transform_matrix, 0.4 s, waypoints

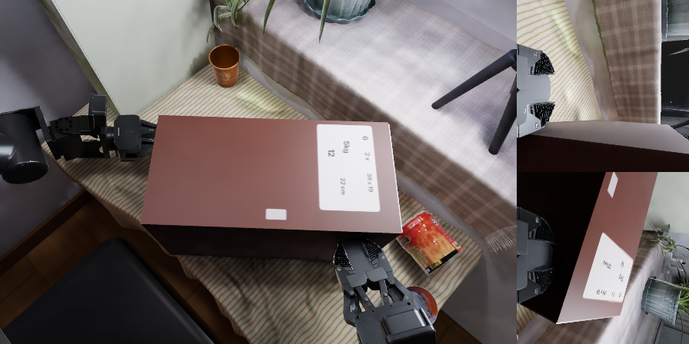R 390 -198 180, 55 74 -38, 83 -53 16, 0. L 390 187 63, 77 -60 -23, -62 -79 -1, 0. Camera 189 -185 768, 30 28 -91, 68 -73 0
right matrix: 0.087 0.834 0.545 0.390 0.406 -0.530 0.745 -0.198 0.910 0.156 -0.385 0.180; gripper: 0.000
left matrix: 0.179 -0.617 0.767 0.390 -0.149 -0.787 -0.598 0.187 0.973 -0.007 -0.233 0.063; gripper: 0.000

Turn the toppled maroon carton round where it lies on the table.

right matrix: 0.079 0.839 0.538 0.394 0.399 -0.522 0.754 -0.195 0.914 0.155 -0.376 0.183
left matrix: 0.172 -0.643 0.746 0.374 -0.144 -0.766 -0.627 0.172 0.974 0.000 -0.225 0.061
